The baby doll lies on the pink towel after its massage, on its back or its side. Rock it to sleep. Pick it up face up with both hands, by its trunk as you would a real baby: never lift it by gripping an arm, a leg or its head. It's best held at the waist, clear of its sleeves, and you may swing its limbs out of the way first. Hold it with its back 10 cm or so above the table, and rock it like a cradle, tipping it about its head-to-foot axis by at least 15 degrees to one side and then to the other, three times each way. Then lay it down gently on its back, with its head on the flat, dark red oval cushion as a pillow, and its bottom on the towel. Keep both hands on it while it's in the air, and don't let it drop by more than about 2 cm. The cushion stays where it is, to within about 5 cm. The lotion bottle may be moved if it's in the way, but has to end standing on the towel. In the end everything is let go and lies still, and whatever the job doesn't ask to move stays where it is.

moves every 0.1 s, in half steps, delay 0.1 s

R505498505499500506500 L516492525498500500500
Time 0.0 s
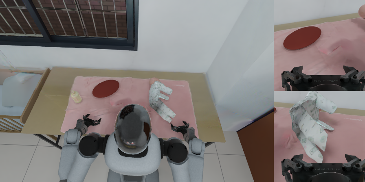C555 R587785372483557581598501520103e573746227 L421783386529557577593501464102e406738239

R513496509499500513500 L533486552496500501500
R522496513499500515500e548494511 L557472583496504501500e362494603
R522496513499500515500e553486508 L565468598494504501500e291428651
R525500510498500517500 L576474593491506504500
R530500513497500521500 L583476589491506504500
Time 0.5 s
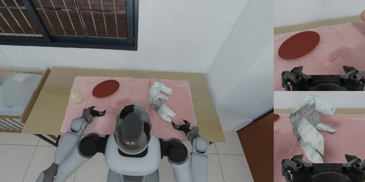C555 R589783375475554580597513521102e581746230 L432777404529561574594499465102e381736262

R533496519497500521500e563490522 L594474576491506504500e408438717
R534494521499500523500e571476520 L602472566493504504500
R535500516497500523500 L613472551493504504500
R537500516496500526500 L617474544491502504500e537548687
R538494522498500525500e563480530 L645468537491506504500e556536709
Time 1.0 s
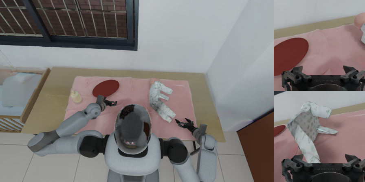C555 R595782379463549579591535521102e594744235 L455772420529567568593497463102e364726312

R541492523497500523500e571468528 L661462536491508506500e582534723
R538502520495498524493 L671462527490508509500e613538724
R538500522496500528493 L672460523492508508500e636534706
R539498524496502528490e558472535 L652466517495508505494
R539496524498500525494e566456534 L627478515492502502494
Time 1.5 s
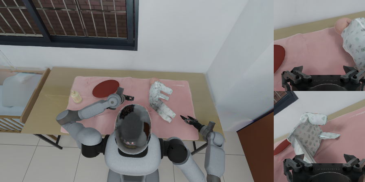C555 R604779385452539578580557521096e607741244 L491764426530573561591497460101e386736355

R535504518495498522491 L626482513490502502493
R535504516495500522494 L626482513492502502500e605432604
R527498516496500519491e542466531 L623486516493500504495e602416593
R522498513498500517494e546454528 L622490518493500504500
R514508505497498513493 L611506519493500504500
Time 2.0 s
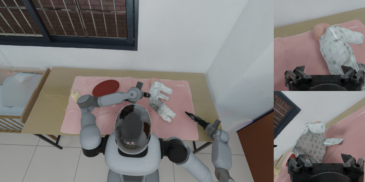C555 R611776390444529578566572520085e619734252 L525759428530578555590494458093e415728380

R508510500496500511500 L597520520492500502500e590462534
R504504501498500511500e524466513 L568526519e557458525
R500500502498500511500e530454515 L546526520
R499510496 L523518511
R499510496 L507508502e509488504
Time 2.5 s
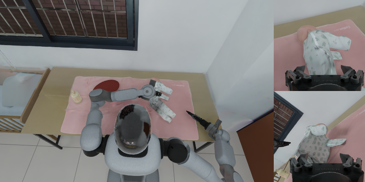C555 R612776391441525577559578520080e625726256 L545763431530580552590494457092e434721388

Le501486504
hold
hold
hold
L509518510
L517536519498500500500
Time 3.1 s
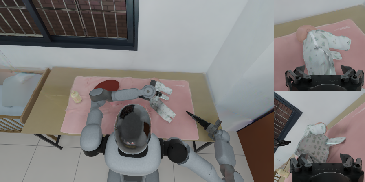C555 R612777390441525577559579519080e626726256 L546764432530580552590494458092e435720388

L521558528e518484506
L523566536e520478507
L517564543
L516564541
L494548534501500504488e507492502
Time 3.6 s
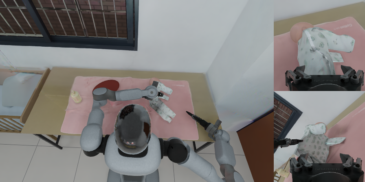C555 R612777390441525577559579519080e626726256 L552778439530580551590493457092e438719389

L470534530501500506488e487480505
L451514528503498505484
L444510522503498505490
L435514520503498505490
L438516515501500504494
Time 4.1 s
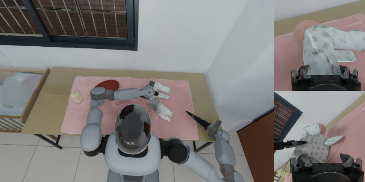C555 R612777390441525577559579519080e626726256 L543784446527581553591497458074e434717389

L441522512496500501494e449486494
L443526512494500499500e449486494
L455518511495500497500
L467514508
L486508501
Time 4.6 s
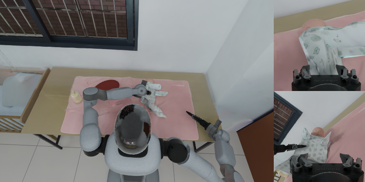C555 R612777390441525577559579519080e626726256 L528790450526582551591496459068e422715387

L499502496e496490501
L507498494e500490502
L505496497
L505498497
L505498497
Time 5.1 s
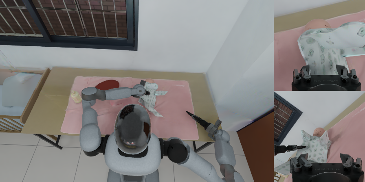C555 R612777390441525577559579519080e626726256 L527790450526582550591496459068e421715386

L506498499
L504498499
hold
hold
hold
R483508514 L494508499500502492500
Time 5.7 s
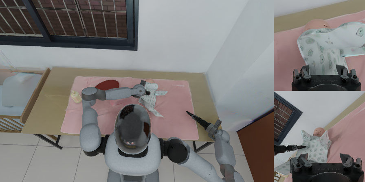C555 R612777390441525577559579519080e626726257 L527790450527582550591496459068e419715386

R464518529 L487518499500502484500
R438524544502500500500e518494531 L473532498499502478500
R426528553e522496540 L474534496500506473500
R414536553 L472534496499506471500
R413534558500500502500 L472534496497506472500
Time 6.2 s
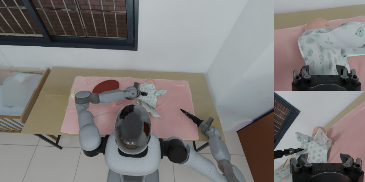C555 R601784400443526578560578518080e628727262 L524795450544575550587479455067e408719380

R409532557 L475532498497506472500
R402530552 L472532503499504471500
R398530547500500502500 L470532505499504471500
R398528545 L468534504497506472500
R392530538502500501500 L466534506496506474500
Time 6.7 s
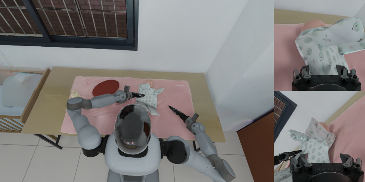C555 R579795413444527578560578516080e625741271 L519801450567559545574455449067e395725371

R390530537 L462536513494504475500
R391528532 L463534517494504475507
R397524533503500503500e440572523 L460534520494504475507
R411522532e442564522 L460532522494504475514e509538486
R423520531 L462532523492504477511e518542490
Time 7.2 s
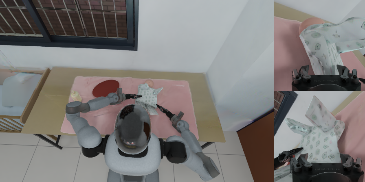C555 R554803421445526579560578517080e614758278 L514806450584541536555436447074e393731366

R450514533 L468528520492502483512
R467508533 L470524522495500487507
R487504522 L480516513496500493500
R494500508 L485514508
L493506504
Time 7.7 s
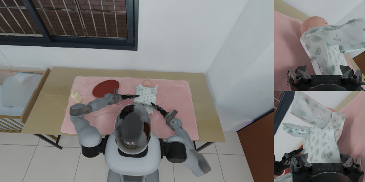C555 R545806428445525579560579517080e607765283 L510810453590531532544426448087e397738365

L495504503
L495504503
L495504503
L496502501
hold
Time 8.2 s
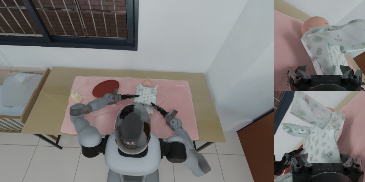C555 R545807428444525579560579517080e607766283 L509810453590531532544426449087e397738365

hold
hold
hold
R507502513500496500500 L506502499500498500500
R514506523500490500500 L511502495502494500500
R521512538500486500500 L519500491502492500500
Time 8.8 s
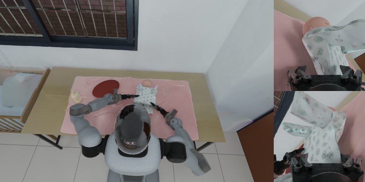C555 R544806429442525578559579519080e607766286 L509811454589531534545427449087e397738365

R523516546500484498500 L524500488500490500500
R506518552500490498500 L524496488501490498500
R488520554 L523498486501492498500
R469518542 L518502490500492500500
R470516536 L517498494500494500500
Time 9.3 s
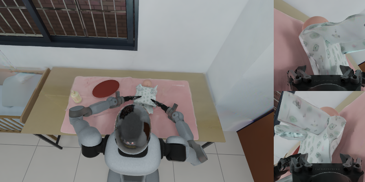C555 R544810440436525572557578524080e606767300 L514811452585531542550427453087e396740362

R478512528e493502532 L513496493501496498500
R482510521e498498527 L509498496
R492508510500500498460 L505500497500498500460
R501504504500500500460 L504498499500498500460
R502502500500500500460 L504498499500500500460
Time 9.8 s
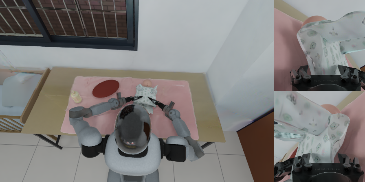C555 R540812446436525572557578524065e604768307 L516811451584530545551427454071e396741362

R500502500500500500460 L502500500500500500460
R500500500500500500460 L502500500500500500460
R498500499500500500460 L502500500500500500460
R500500498500500500460 L502500500500500500460
R500500500
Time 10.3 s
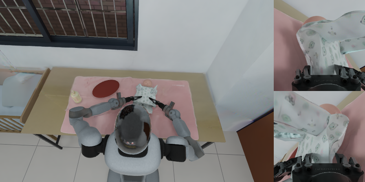C555 R540812446436525572557578524057e604768306 L516811451584530545551427455059e395740361

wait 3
R495474497 L499474496
R493448496 L497448495
R481412490502496500490 L486414485501498496490
R474390486504494499490 L477392481502496493490
R455392474503490497490 L459398465502494491490
R442404465503488495490e536470497 L448410453502490491490e427472429
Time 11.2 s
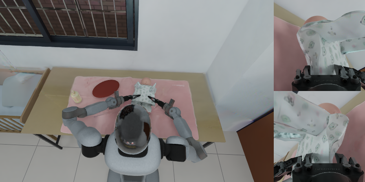C555 R535798442434528570558578524056e608766304 L510798447583531547552426457057e386734356

R432418459503488495490e538468503 L439426445502488491490e429474420
R430424457504486493490 L437432443502488489490
R440434465505488495490 L448442453502490491490
R452444472503492497490 L460450462502494493490
R474462486e522478513 L481466480
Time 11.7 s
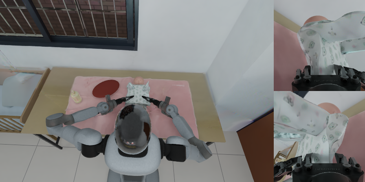C555 R520783432429532563560575529056e613761304 L495784434579526555552423463056e371726341

R489476498e522478513 L497478495
R499484502 L504486499
R497486503 L504488501
R499486502 L504488501
R499486502 L504488501
R497488503 L504490499
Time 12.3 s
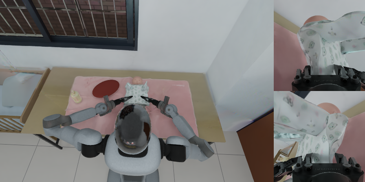C555 R518781431429532562560574530055e616759305 L493782433579525556551423463056e368723338

R497490503 L504492499
R498494500 L504494499
R498496500 L503496497
L503498497
L503498497
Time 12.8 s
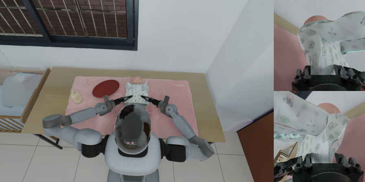C555 R518779431429532562560574531055e616759306 L493781433579525556551423462056e368723338

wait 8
R498502499499496506490 L501496498499498506490
R498504500501494514490 L501494496499496513490
R497512503502492526490 L502488493502492526490
R494520501500490535490e495502514 L502486491503490536490
R492524500499488539490e491506523 L504486489501490539490
R492522502501488537490 L505484488501490537490
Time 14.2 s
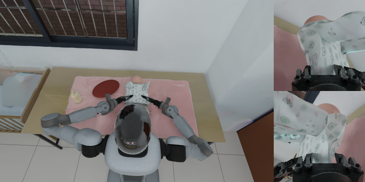C555 R518781432420514558541584535054e614760307 L493777433568539562568436465056e368720339

R493516504501490529490 L504488493501492529490
R492514502501494520490 L505492495500496518490
R496508499499498506490 L503500497499500506490
R498504499499500496490e516486506 L501506498499502496490e500510492
R499498496498502484490e529474499 L500510498499504486490e493510479
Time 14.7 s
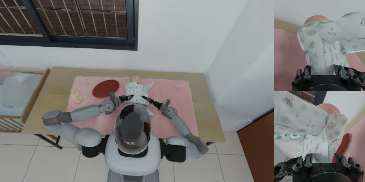C555 R517783433416498554523590538054e611762310 L493775432558549565580449468055e369720342

R499496494499504478490 L500514500497506480490
R498492492499506471490 L500516502498508474490
R500490490498508467490 L500518502496510468490
R497488486497508464490 L502522500495512464490
R497488486497510460490 L502524500495512462490
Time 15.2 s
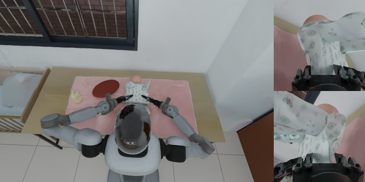C555 R518781433422518560545583534053e617756309 L493778433571536560564432464054e368722337

R495486487497510460490e527468508 L504524501497512462490
R495482489498508459490e521470520 L507522502497512460490
R493486487499508461490 L509522502497512464490
R491490488498508466490 L509522502496512466490e530560507
R489492488497506472490 L508518500497510472490e530556505
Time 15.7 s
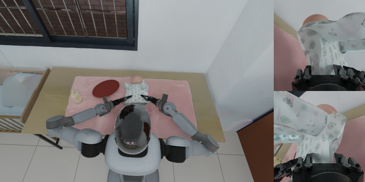C555 R519777431440545566574562526053e622750312 L493782434585510552534414461053e371730338

R487492491498504476490e499488539 L507514502498506476490
R488494495498502484490e505482536 L507508502498504484490
R490498494498500490490 L506506501498504490490
R492504494500498498490 L506502499500502498490
R492506494499496506490 L503500497499500504490
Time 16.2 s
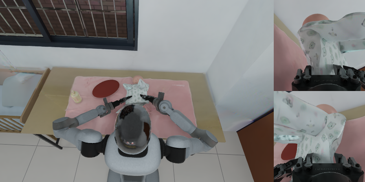C555 R518775431451554568584550521052e622748318 L494784434588497548518410461053e376738339

R494512493499494515490e518480488 L501498496499498515490
R496514493499492521490e520478481 L501494494501496520490
R497518495500490527490 L502488491502492526490
R497520495499488531490 L502488491502492533490
R497522495500486535490 L504484489501492537490
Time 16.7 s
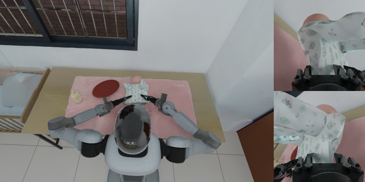C555 R518777432439544566573563526052e624746315 L493783434585511552535415461053e372732337

R495522495501486539490 L504480489503490538490
R493522496502486541490 L505482488503488538490e487478489
R491522496502488541490 L504482489501488539490e493488496
R487520497501488539490 L504482489500490535490
R485520495500488535490 L504484491502492533490
